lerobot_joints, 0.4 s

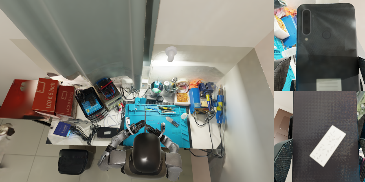R joints 12 -6 -4 -25 71 56 35, 194 -11 150, 52 83 22, 39 0 -92, 75. L joints 3 31 -16 -23 -90 26 -26, 224 6 161, 53 -82 23, -41 -1 91, 82. Camera 3 40 1096, 43 2 -90, 5 -100 0
{"right_j1.pos": 12.3, "right_j2.pos": -5.8, "right_j3.pos": -4.5, "right_j4.pos": -25.0, "right_j5.pos": 70.9, "right_j6.pos": 55.9, "right_j7.pos": 35.1, "right_grip.pos": 91, "left_j1.pos": 3.3, "left_j2.pos": 30.7, "left_j3.pos": -16.3, "left_j4.pos": -22.5, "left_j5.pos": -89.7, "left_j6.pos": 26.3, "left_j7.pos": -25.9, "left_grip.pos": 99}

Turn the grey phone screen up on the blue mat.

{"right_j1.pos": 12.3, "right_j2.pos": -5.8, "right_j3.pos": -4.5, "right_j4.pos": -25.0, "right_j5.pos": 70.8, "right_j6.pos": 55.2, "right_j7.pos": 35.4, "right_grip.pos": 42, "left_j1.pos": 3.9, "left_j2.pos": 32.4, "left_j3.pos": -15.0, "left_j4.pos": -21.8, "left_j5.pos": -91.4, "left_j6.pos": 27.4, "left_j7.pos": -27.7, "left_grip.pos": 100}
